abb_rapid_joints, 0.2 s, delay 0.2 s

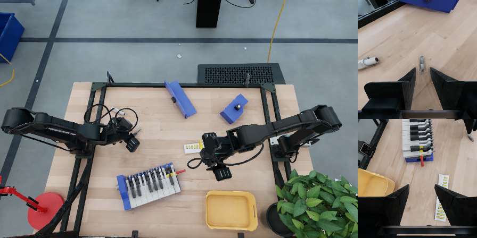R joints 12 88 65 -38 -3 -4, -83 -99 139, -14 46 -88, 96 28 -1, 54. L joints 4 64 14 -8 -25 -35, 87 244 28, 46 -45 -77, -70 -72 0, 30. Camera -293 -2 1013, 42 2 -91, 1 -100 -2
T_ROB_R: MoveAbsJ [11.6,88.2,65.1,-38.5,-3.0,-4.0], vmax, fine, tool0;
T_ROB_R: g_MoveTo 54.2;
T_ROB_L: MoveAbsJ [3.9,64.1,13.6,-7.6,-25.4,-35.1], vmax, fine, tool0;
T_ROB_L: g_MoveTo 29.6;

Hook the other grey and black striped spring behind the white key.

T_ROB_R: g_MoveTo 55.3;
T_ROB_L: MoveAbsJ [5.3,69.4,13.5,-2.0,-25.2,-34.7], vmax, fine, tool0;
T_ROB_L: g_MoveTo 28.5;
